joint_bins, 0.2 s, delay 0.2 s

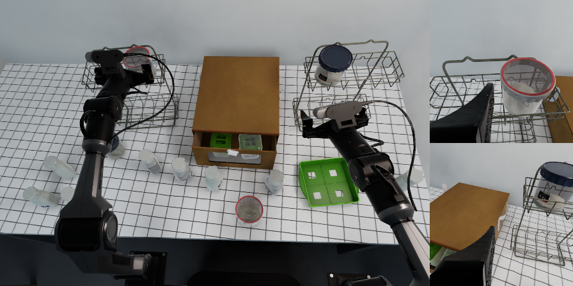R joints 16 75 -63 1 14 -2, 410 -182 312, 89 23 -40, 27 -96 4, 99. L joints 3 93 -90 -4 23 2, 507 349 363, 93 9 -36, 10 -100 0, 99. Camera 1 7 915, 44 12 -89, 10 -99 -9

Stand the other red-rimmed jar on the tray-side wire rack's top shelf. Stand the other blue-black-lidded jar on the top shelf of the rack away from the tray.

150 112 162 120 113 135 255 141 117 170 137 103 118 255
